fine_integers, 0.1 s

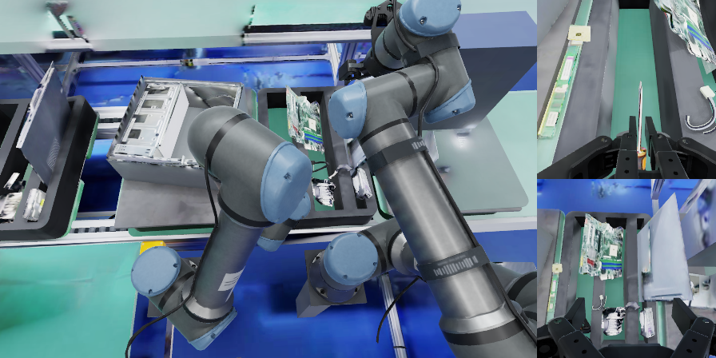R 377 -291 424, 45 -1 -89, -1 -100 0, 88. L 350 -119 14, 69 -1 -73, -2 -100 0, 11. Camera -178 -24 986, 47 -3 -88, -6 -100 0
37727,-29056,42396,30488,-173,7292,8759,35011,-11895,1427,29143,-256,11560,1106

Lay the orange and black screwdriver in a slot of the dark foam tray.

37727,-29056,42397,30488,-173,7293,8760,35087,-11973,-1488,29128,-246,11590,0
